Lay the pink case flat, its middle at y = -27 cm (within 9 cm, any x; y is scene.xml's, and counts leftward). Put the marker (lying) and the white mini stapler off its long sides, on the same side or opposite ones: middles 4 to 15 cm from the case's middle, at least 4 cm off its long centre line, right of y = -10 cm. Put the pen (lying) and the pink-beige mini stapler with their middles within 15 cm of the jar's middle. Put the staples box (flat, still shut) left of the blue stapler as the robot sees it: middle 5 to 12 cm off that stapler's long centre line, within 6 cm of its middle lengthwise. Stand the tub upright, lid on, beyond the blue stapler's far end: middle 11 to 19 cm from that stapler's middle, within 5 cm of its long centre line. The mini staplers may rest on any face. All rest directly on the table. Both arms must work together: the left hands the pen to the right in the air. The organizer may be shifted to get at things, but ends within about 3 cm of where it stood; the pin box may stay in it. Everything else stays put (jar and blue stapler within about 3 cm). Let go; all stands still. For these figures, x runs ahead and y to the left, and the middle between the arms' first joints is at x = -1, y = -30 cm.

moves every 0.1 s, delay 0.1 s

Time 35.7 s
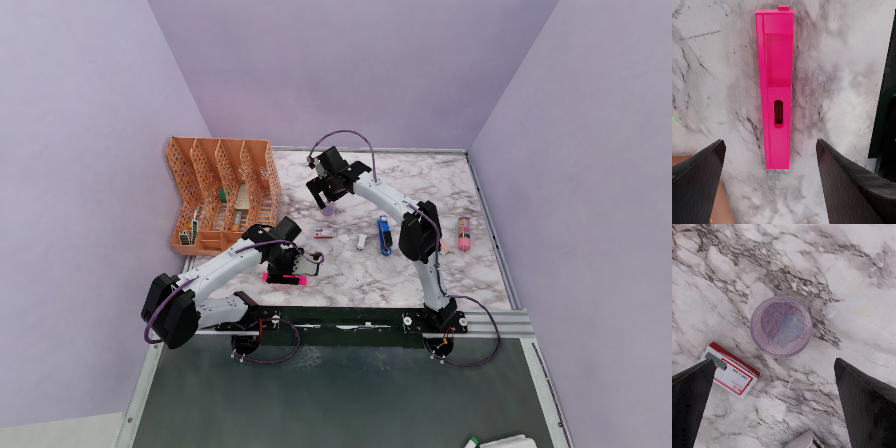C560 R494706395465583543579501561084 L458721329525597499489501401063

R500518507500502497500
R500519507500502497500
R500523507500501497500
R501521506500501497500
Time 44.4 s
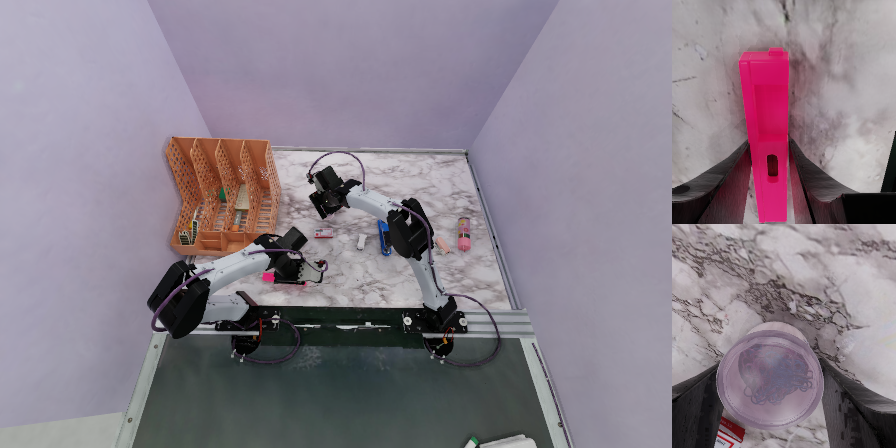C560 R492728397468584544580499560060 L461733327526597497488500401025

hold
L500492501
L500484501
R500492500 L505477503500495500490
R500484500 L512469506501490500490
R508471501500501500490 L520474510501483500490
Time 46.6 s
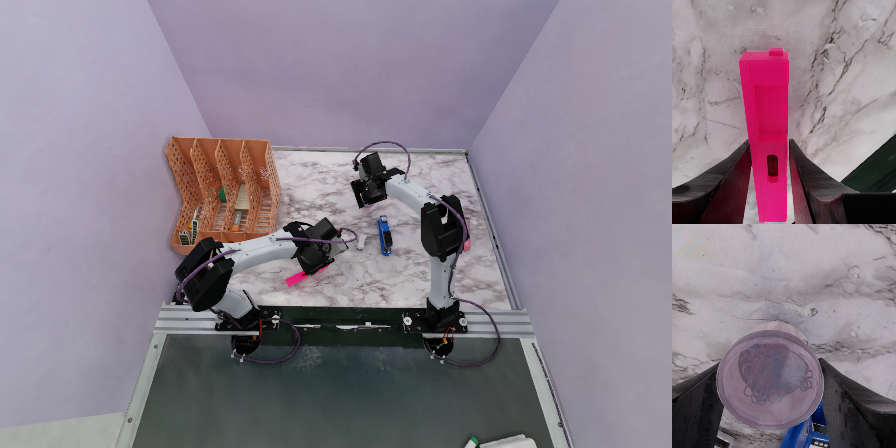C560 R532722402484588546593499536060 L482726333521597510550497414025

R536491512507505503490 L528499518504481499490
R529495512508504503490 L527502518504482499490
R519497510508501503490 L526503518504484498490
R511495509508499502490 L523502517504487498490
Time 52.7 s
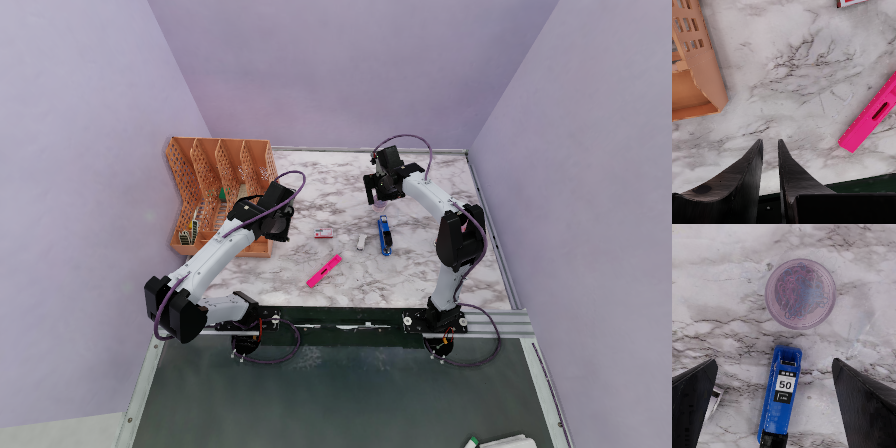C560 R542709396489588547598500522080 L457697351509589545598499481010

R489491460492522500494 L457486509499495500500
R488491459492522500495 L460485512500498499500
R488493458492522500500 L464485514500500499500
R489493458492522499500 L464487516499501498500
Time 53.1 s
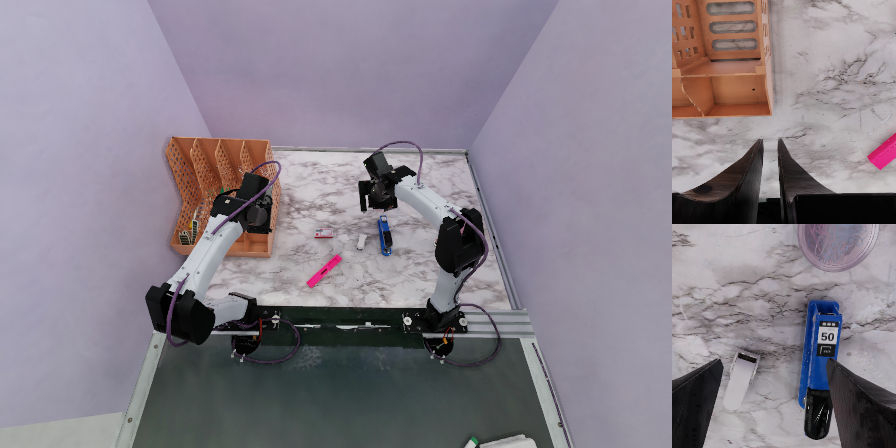C560 R535708384495592540600502508071 L442696356501589546600502495010

R495493470495519499500 L477488511500503498500
R495493470495519499500 L478489512501502499495
R494492470495519499500 L477490514502502500495
R491492464494520499500 L469491521502499500495
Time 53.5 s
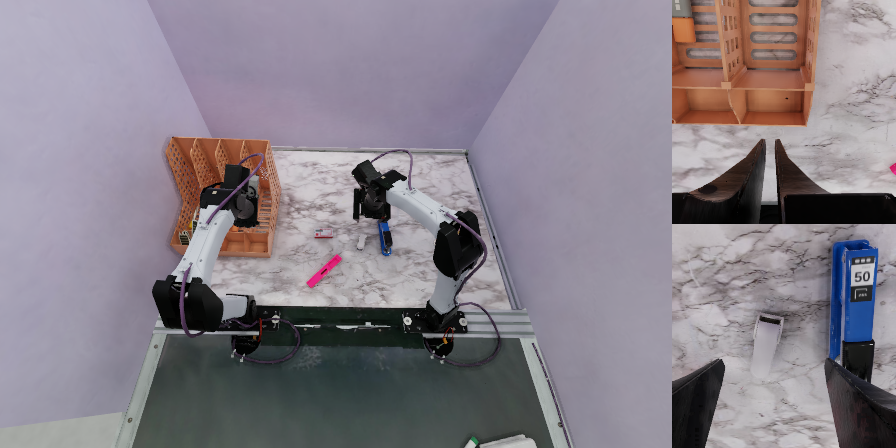C560 R530708374501595532600501494070 L432696361498590544600503499003

R493491473496516499500 L475490517
R496495481498514500495 L479492517503500501500
R500499490499513500495 L482493515504500502500
R502502493499512499500 L479493517504499503500
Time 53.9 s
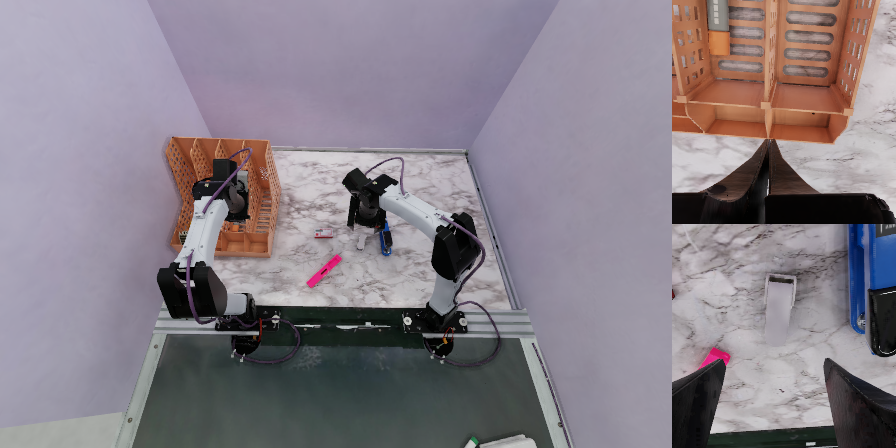C560 R526709366504596526599500484067 L424697366494591542600505504000

R502505492499510499500 L479494516504498503500
R503507492499508498500 L482492514504499503500
R504507492499506497500 L486489511504500503500
R505509495499505497500 L488488509504500503500
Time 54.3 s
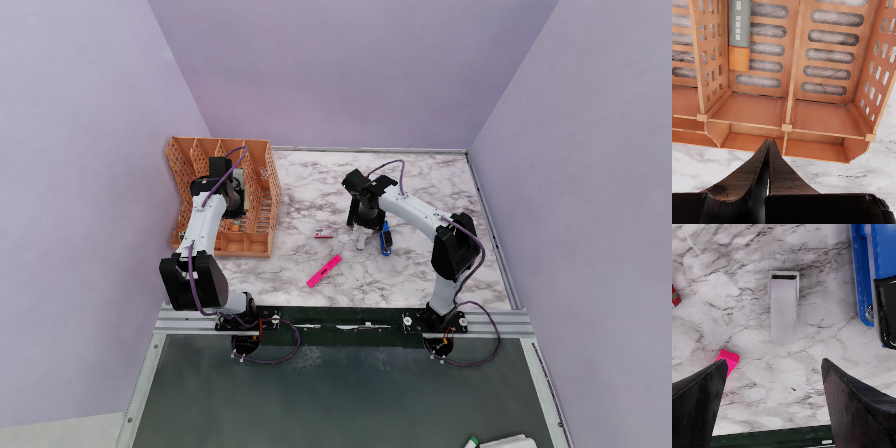C560 R525709365505597526597501477066 L419700370490590542599508507000

R506510498499505497500 L489488508504500502500
R507512499499504497500 L489488507503499502500
R506513500500504497500 L488489507503499502500
R506514501500503497500 L489489508503499502500
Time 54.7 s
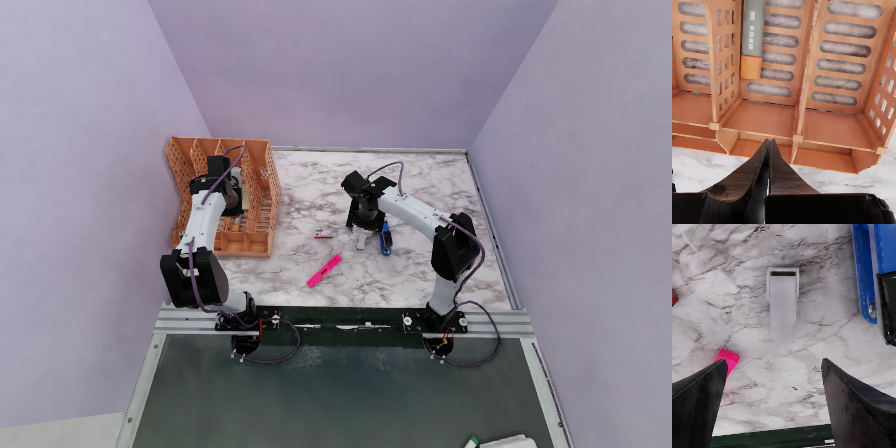C560 R525710364505597525597501476066 L416700372487590542599510509000

R505515501500503497500 L489489507503499502500
R506512502500503497500 L491488506503500502500
R505511501500503497500 L493487504503501501500
R506510500499503497500 L496487503503501501500
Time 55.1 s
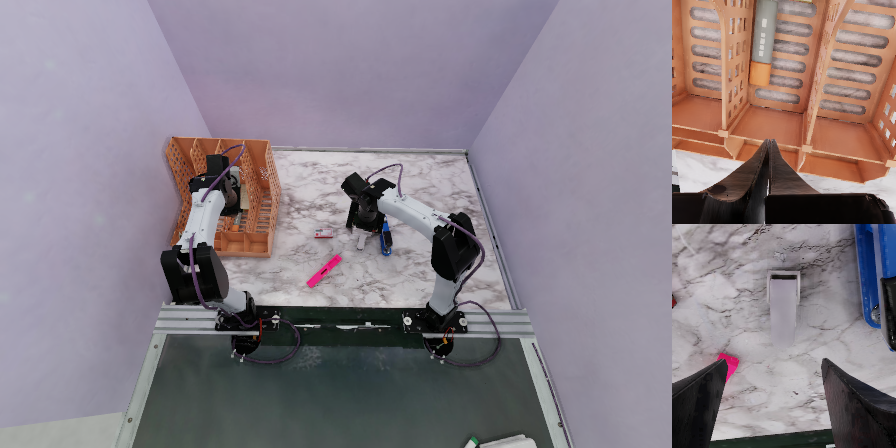C560 R525712364505597525597502476066 L414701374485590542599512511000

R506510499499503497500 L497486502503501500500
R506510499499503496500 L497487502503501500500
R506509499499503496500 L498487502503501500500
R506509499499503496500 L498487502503501500500
R507509499499503496500 L498487501503501500500
R507509499499503496500 L498487501503502500500
R507509499499503496500 L498487501503502499500
R506509499499503496500 L498487501503502499500
R506509499499503496500 L498487501
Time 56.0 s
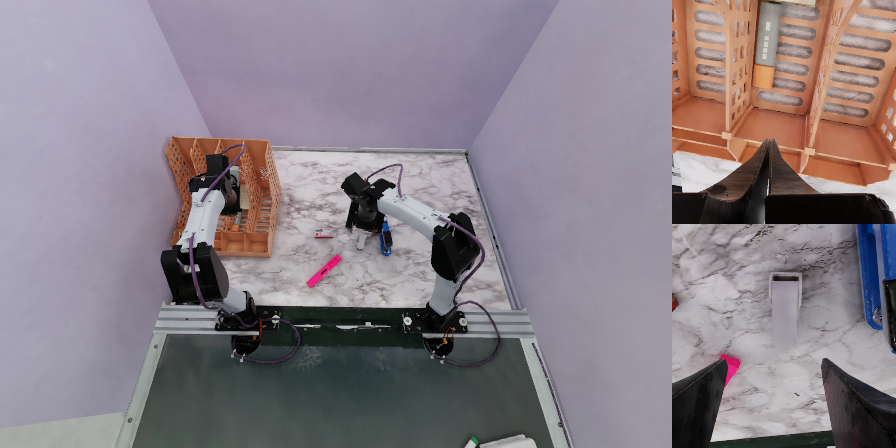C560 R525712365504597526597502476066 L413701374484589542599512511000

R506509499499503497500 L499487501
R506509499499502497500 L499487501502502499500
R506508498499502497500 L500488500
R505507499499502497500 L501490499
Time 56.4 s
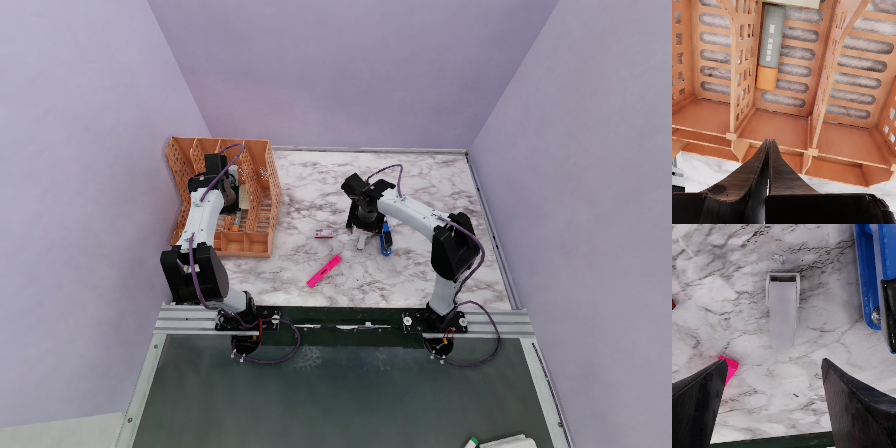C560 R525713364505597526597501475066 L413700375483589543599513512000

R504506500499502497500 L501492498
R504506500499502497500 L501493498
R504506500499502497500 L501492498
R504506500499502497500 L501492498
R504506500499502497500 L501493498
R504505500500502498500 L501493498
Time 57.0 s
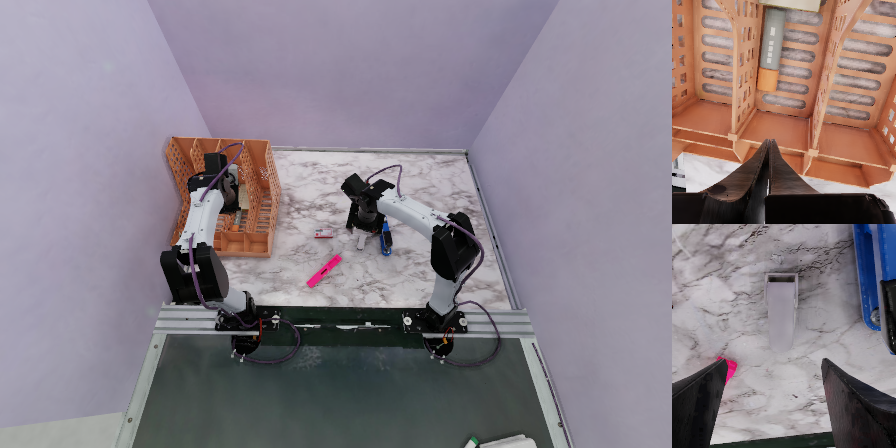C560 R525713364506597525597501475066 L413700375483588544599513511000

R504502499 L501493498
R503500499 L501493497
R503500499 L501493498
R502500499 L501493498
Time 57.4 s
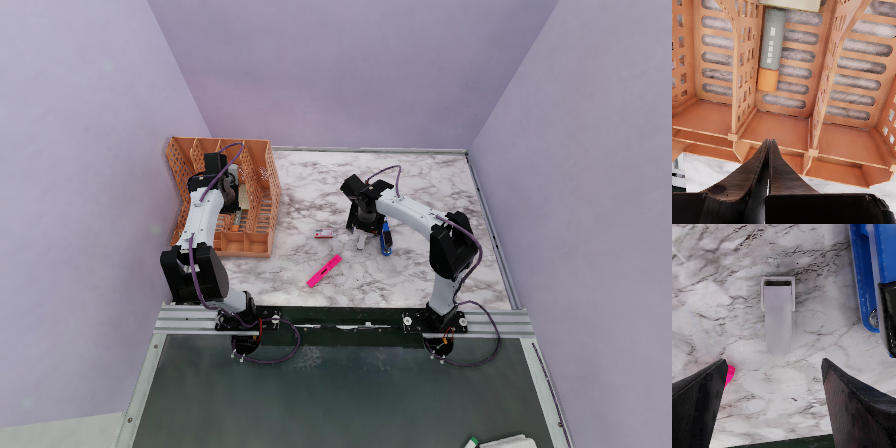C560 R526714365507597525597499474066 L413700375483588544599513511000

R502500499 L501493498
R502500498 L501493498
R502500498 L501493498
R502500498 L501493497
R502500498 L502496496
R502500498 L502498496
R502500499 L502498496
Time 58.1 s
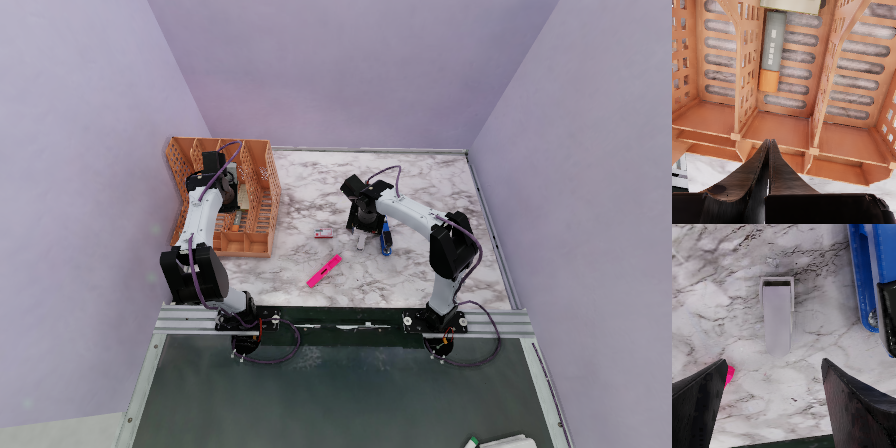C560 R526714364508597525596499474066 L412698375484588544599512511000

L502498497
R500498500 L501498497
R500497501 L501498497
R500497501 L501498498
R500497501 L501498498
R500497501 L501498498
R500497501 L501498497
R500497501 L501498498
R500497501 L499505501498500500500
R500497501 L498513505496499500500
R500497501 L495525510493499500500
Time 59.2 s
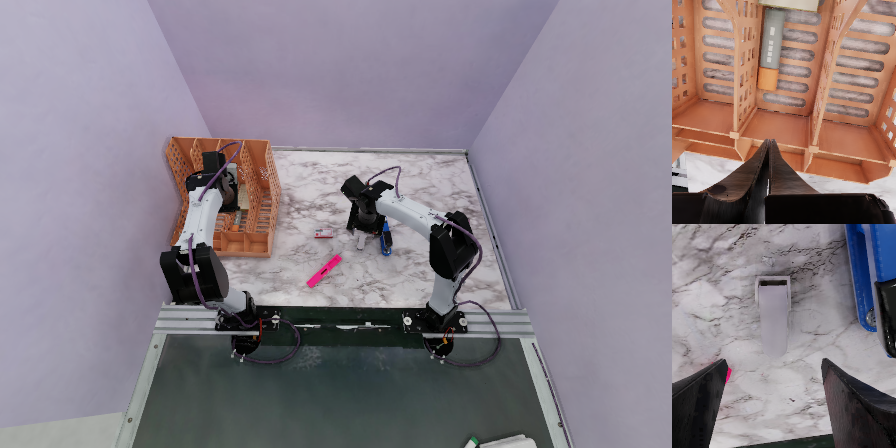C560 R526715364508597524596498473066 L413699375484589544599512510000

R500497501 L493535513491498501500
R500497501 L492539513491498502500
R500497501 L492536512493498504500
R500497501 L489530509497500506500
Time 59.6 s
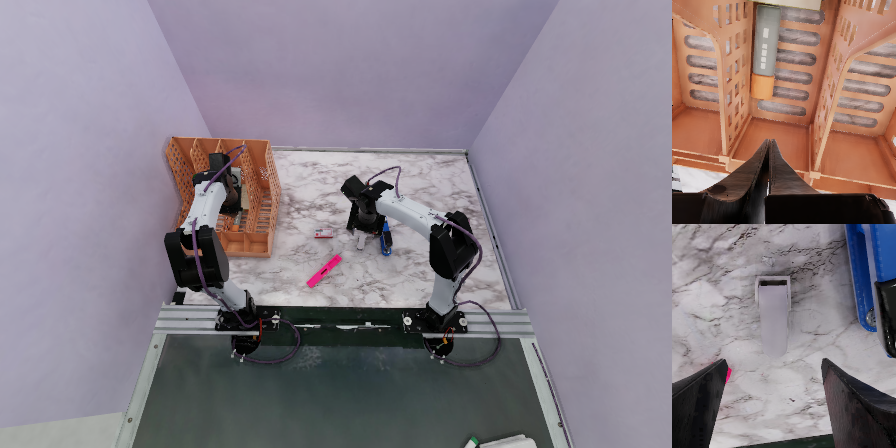C560 R526715364508597524596498473066 L412709377485593533599512509000

R500498501 L487527507498502508500
L486526503499504509500
L485528500497505509500
R500505503500501500493 L485528498497505509500
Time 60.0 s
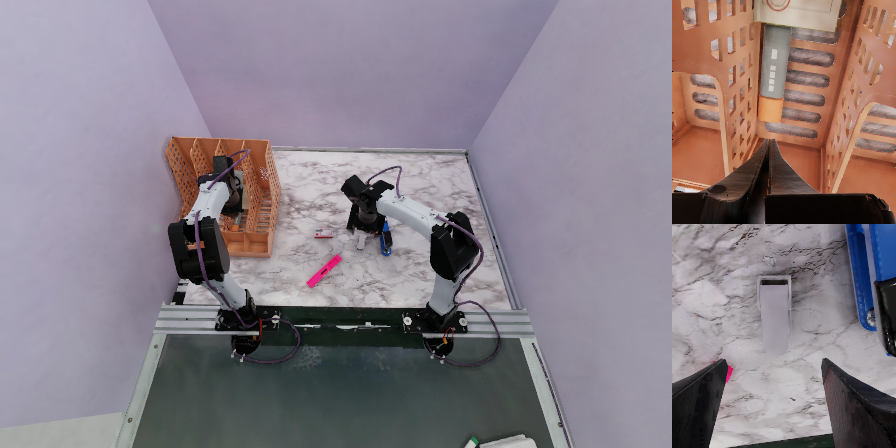C560 R526714364508597525596499473066 L409715380481593533598517507000

R500511506500501500493 L485527498498505509500
R500520507499502500491 L488525498498504507500
R501528508499502499495 L492523498499502506500
R500534506 L495521499499501504500
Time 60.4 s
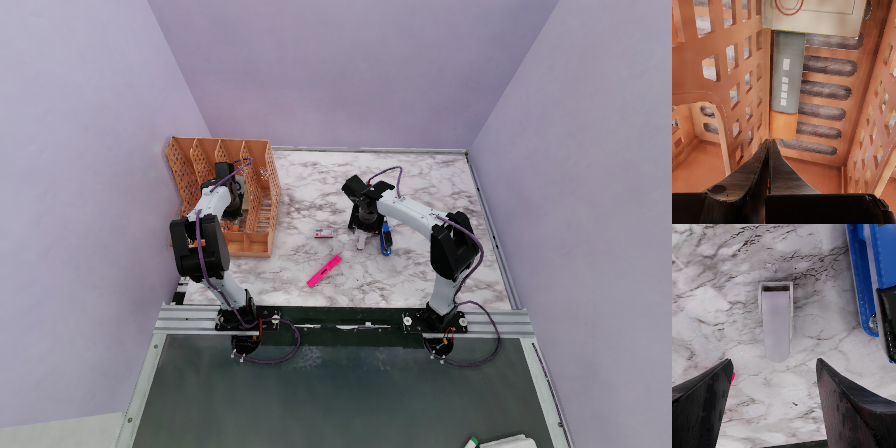C560 R527716365507596526596500472057 L406721380477592533597523502000

R499537504 L497520498499500503500
R498535503 L498519497498500502500
R498526503 L499517495498500502500
R498522503 L500516494497500501500
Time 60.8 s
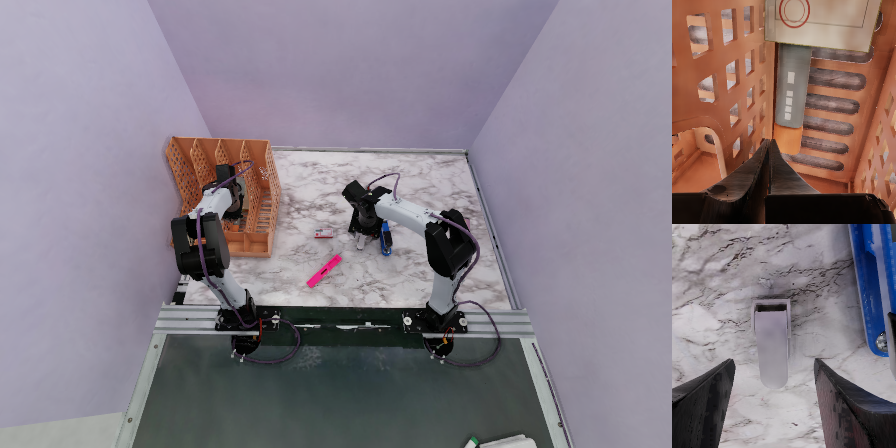C560 R527723366508596525596500472055 L405724381476591534597525502000

R498520502 L500515494
R500522501 L500515494
R500523500 L500516494
R501523500497500498500 L500515493
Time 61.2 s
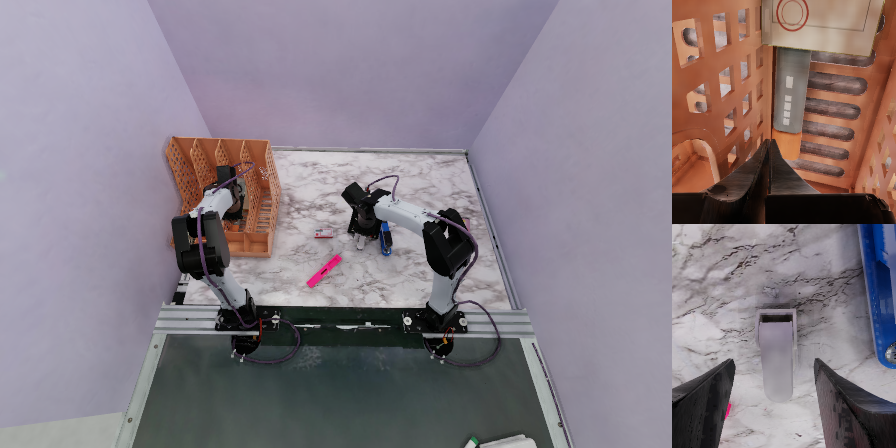C560 R526725367507596527596501472055 L405725382475591534597525502000

R501522499497500498500 L500516493
R501521499497500498500 L500517493
R501518499497500498500 L500516494
R501516499498500498500 L500515493
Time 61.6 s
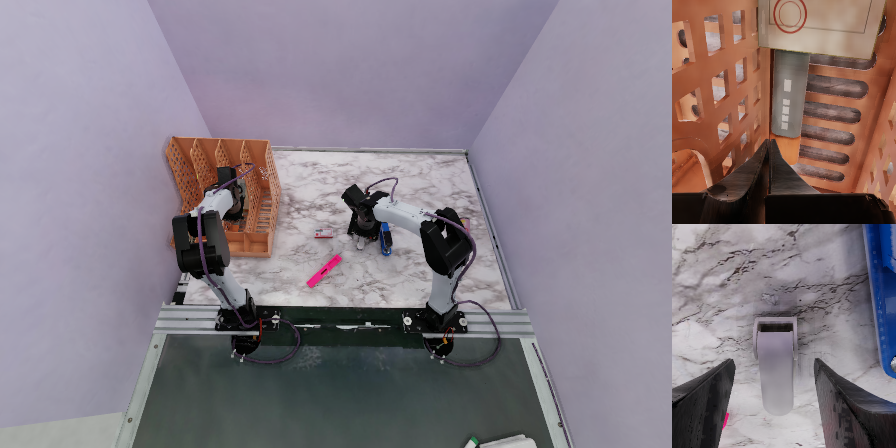C560 R526728367507596527596501472055 L405726382475591534597525502000

R501515499497500498500 L500512493
R501514498497500498500 L500511493
R501513498497500498500 L501511493
R501513498497500498500 L500511493
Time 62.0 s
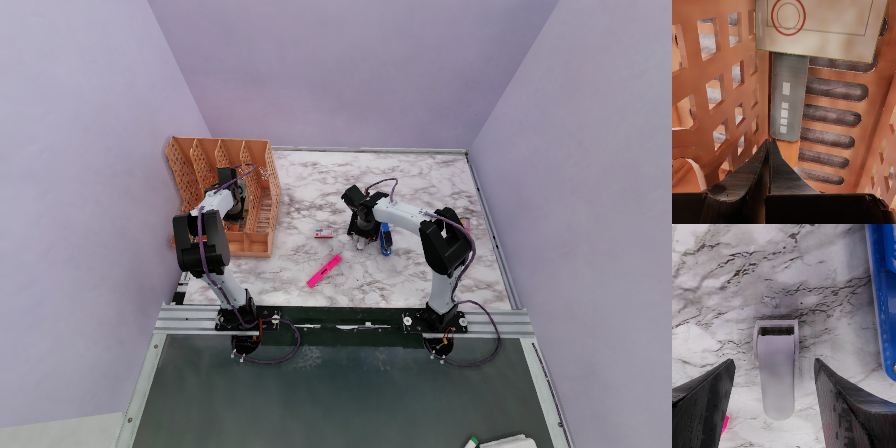C560 R526729367507596527596501472055 L405727382475591534597525502000

R501513498497500498500 L500511492
R501513498497500498500 L501511492
R502513498497500498500 L501511492
R502512498497500498500 L500511492
R501507498 L500511493
R501503499 L501510493
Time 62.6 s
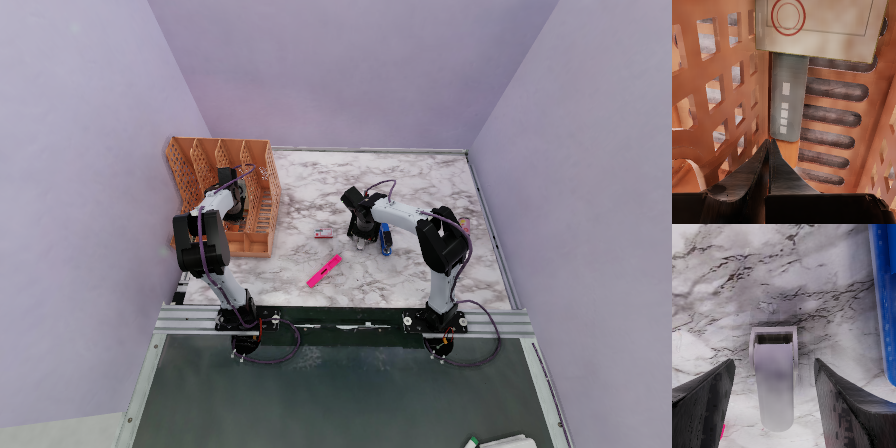C560 R526731367508596525596499472055 L405727382475591534597525502000

R500503499 L501510493
R500503499 L501510493
R501503499 L501510493
R501503499 L500510493
R500503499 L500510493
R500503499 L500507495
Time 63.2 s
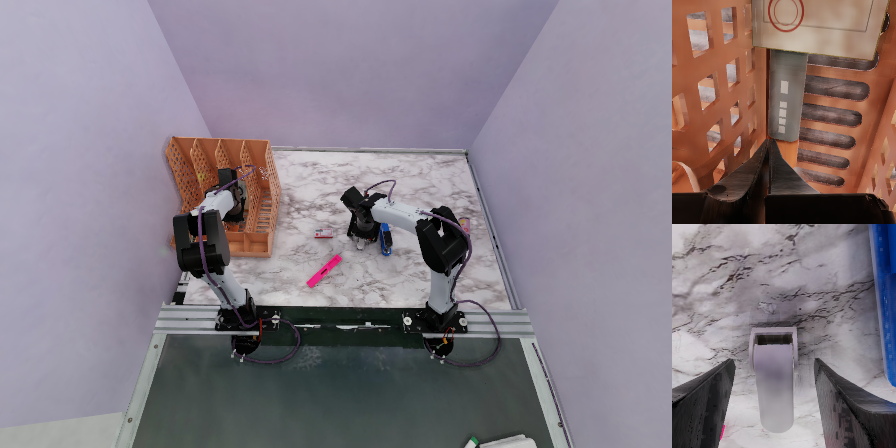C560 R526731367508596525596499472055 L405728381475591533597525502000

R501503499 L500505496
R501503499 L500505496
R501503499 L500505496
R500503499 L500505496
R501503499 L501505496
R500502499 L502505496
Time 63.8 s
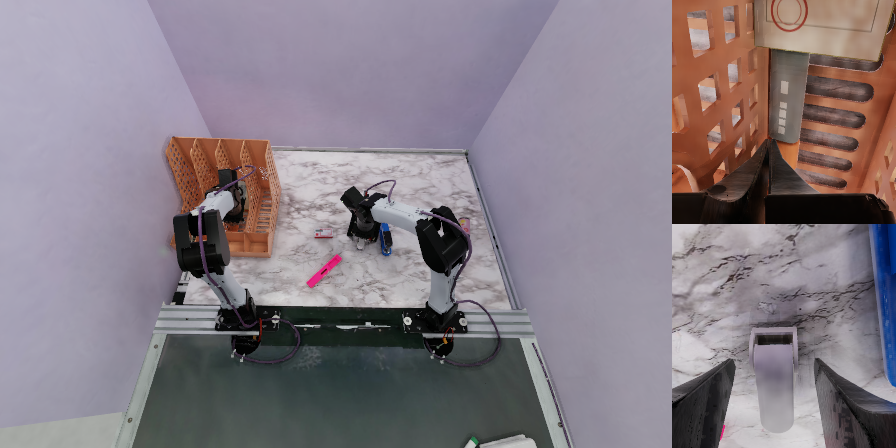C560 R526731367508596525596499472055 L404729381474591533596527502000

R500502499 L503505496
R500502499 L503505495
R501502499 L504505496
R500502499 L504505496
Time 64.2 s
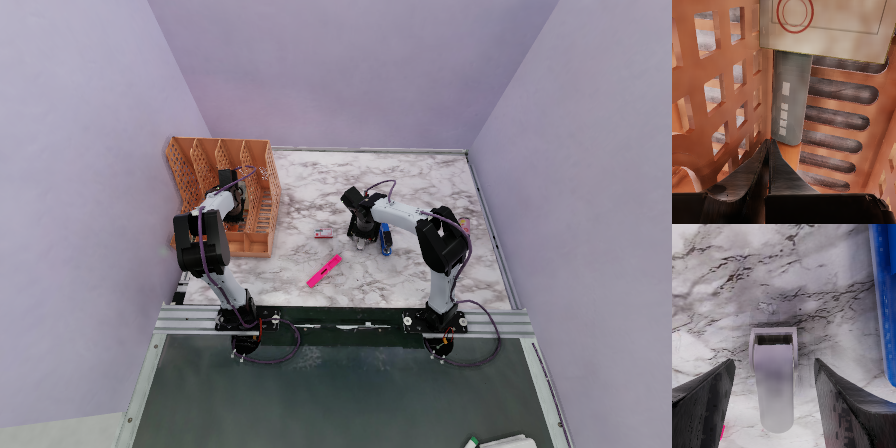C560 R526731367508596525596499472055 L404729381473590533596528503000

R500502499 L504505496
R500502499499500500493 L504505496
R500502499499500500493 L504505496
R500501499499500500486 L504504496
R500501499499500500486 L503504495
R500501499499500500486 L502504495
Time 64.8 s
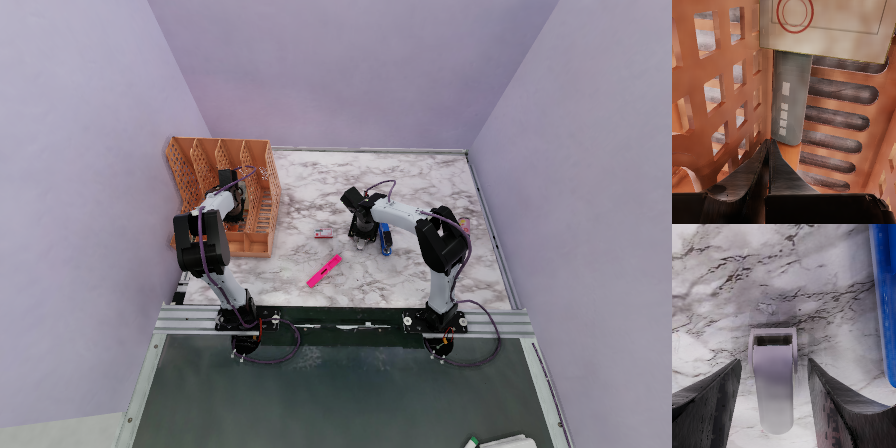C560 R526731367508596525596499472042 L404729381473590533596528503000

R500501499499500500486 L502504495
R500501499499500500486 L502504495
R500501499499500500486 L502504495
R500501499499500500486 L502504495
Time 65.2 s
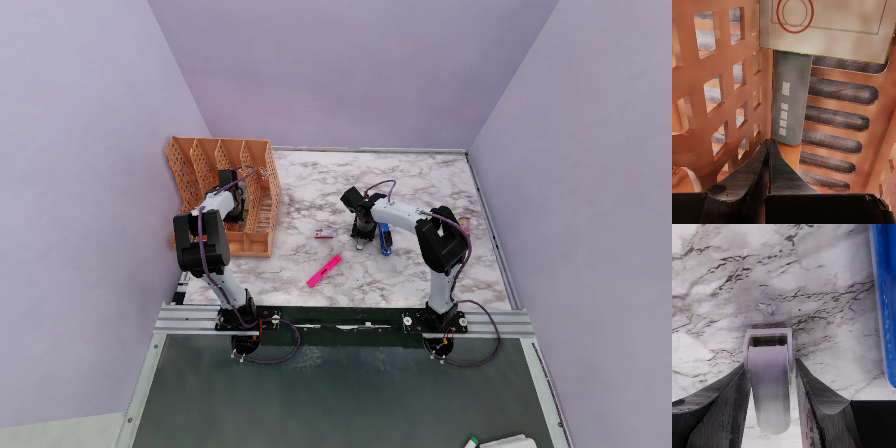C560 R526731367508596525596499472029 L404729381473590533596528503000

R500501499499500500493 L502504495
R500501499499500500493 L502504495
R500501499499500500493 L505504495498501496500
L508505495498502493500
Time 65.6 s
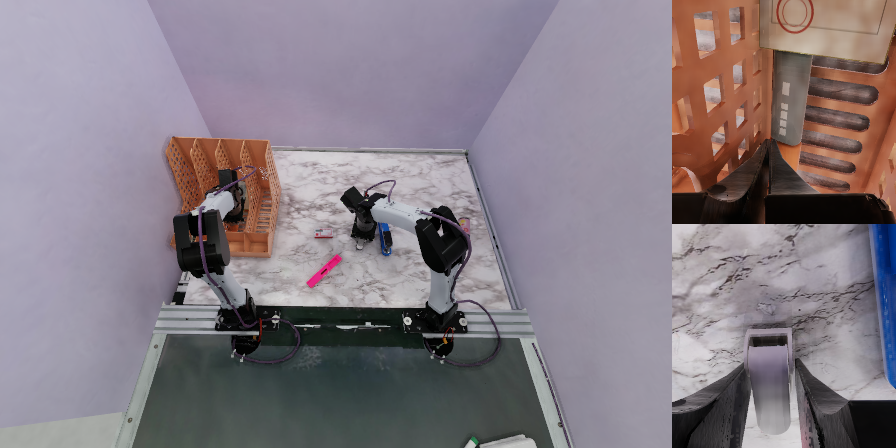C560 R526731367508596525596499472028 L404729381473590533596528503000

L513505495497503488500
L518505495497504483500
L522505495497504480500
L524505495497505478500
L525504495497505478500
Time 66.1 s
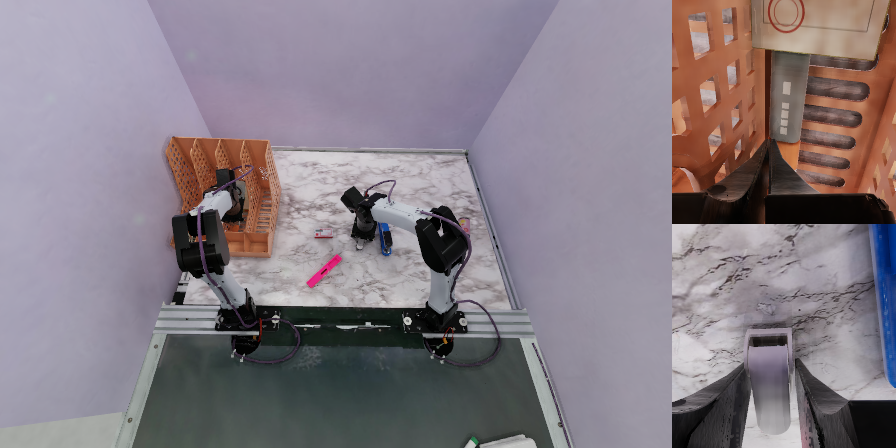C560 R526731367508597525596499472028 L405729381480592534598521501000

L526504495497505478500
R500494499 L524504494496504481500
R500486498 L522503494496503484500
R496478486500499500490 L519502494496503487500
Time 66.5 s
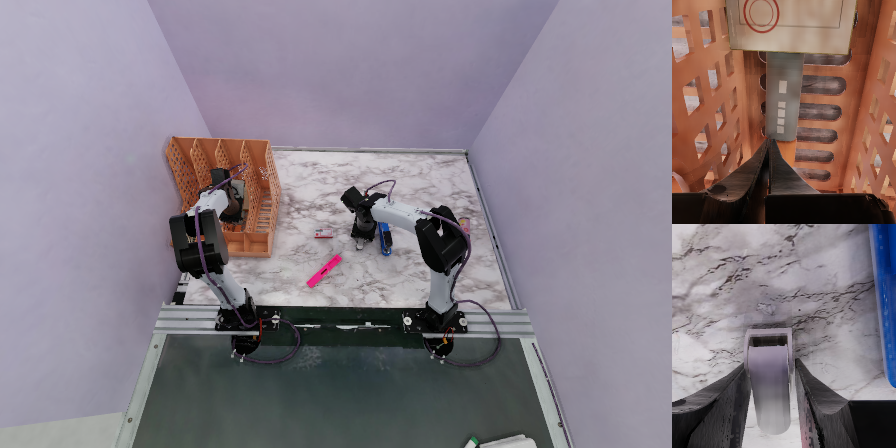C560 R526731367508597524596499472028 L407729381491593535599510499000

R492471476501498501490 L518500494496502488500
R489471480503498502490 L515500495497502490500
R485471473504497503490 L513497495497501491500
R484474468505497504490 L511494495498501492500
